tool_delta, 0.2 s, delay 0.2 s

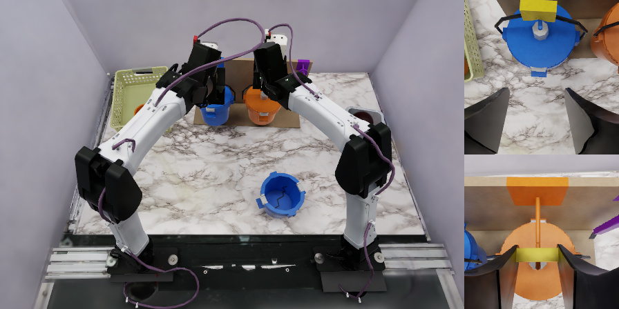R 114 623 635, 5 47 88, 100 -1 -5, 44. L -77 604 546, 4 65 76, 100 1 -6, 66. Camera 852, 0 87 49, 100 0 0

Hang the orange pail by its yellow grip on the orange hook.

R496500504500499500456 L500500500
